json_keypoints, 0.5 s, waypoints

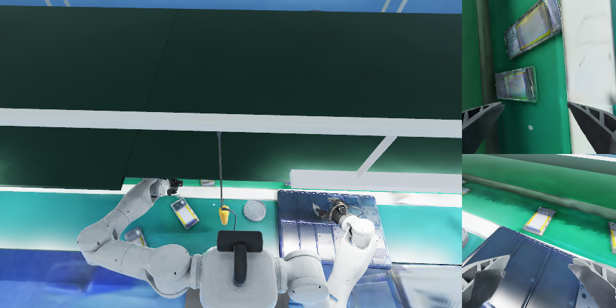R 362 -405 151, 76 32 -56, 40 -92 3, 79. L 508 325 84, 60 -20 -78, -78 8 -62, 78. Camera -121 19 1244, 57 2 -82, 4 -100 0
{"right": {"points": [270.3, -443.1, 218.3, 342.1, -359.7, 149.6, 381.6, -450.2, 152.0]}, "left": {"points": [436.2, 349.9, 177.3, 469.4, 329.1, 53.8, 546.0, 321.6, 114.4]}}

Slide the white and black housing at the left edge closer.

{"left": {"points": [432.5, 348.1, 164.2, 436.7, 311.5, 39.9, 526.4, 326.0, 77.6]}}
